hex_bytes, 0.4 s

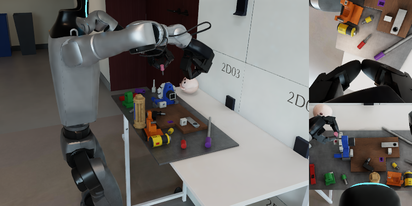R 117 293 859, -19 97 -14, 78 24 59, 0, tips -13 83 122, -12 91 121, -50 44 58. L 34 343 1146, 17 66 -73, 98 -18 6, 13, tips 7 74 121, 9 94 127, 46 41 54. Camera 514, 0 40 92, 100 -1 0

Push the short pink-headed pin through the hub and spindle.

800800800800800800FFF8008008008008008008008008008C68557E07026B750DFFF800800800800800800800800800
